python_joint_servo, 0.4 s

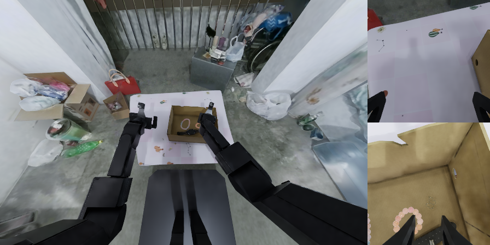R joints -17 0 30 -70 -15 -46 49, 585 -127 86, 51 -17 -85, -32 -95 0, 29. L joints -2 -11 -2 95 4 -5 -39, 554 244 170, 80 -3 -60, -12 -99 -11, 99. Torso joints 122. Base. Camera 218 25 688, 50 0 -87, 1 -100 0
right.servo_j([-0.291, 0.007, 0.524, -1.215, -0.265, -0.806, 0.854])
right.gripper.move(0.029)
left.servo_j([-0.029, -0.185, -0.028, 1.655, 0.078, -0.079, -0.687])
left.gripper.move(0.099)
torso.move(0.122)
base.move(0.000, 0.000, 0.000)

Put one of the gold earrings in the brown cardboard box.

right.servo_j([-0.260, 0.065, 0.563, -1.397, -0.184, -0.862, 1.019])
right.gripper.move(0.030)
left.servo_j([-0.124, -0.208, -0.053, 1.741, 0.111, -0.134, -0.713])
left.gripper.move(0.043)
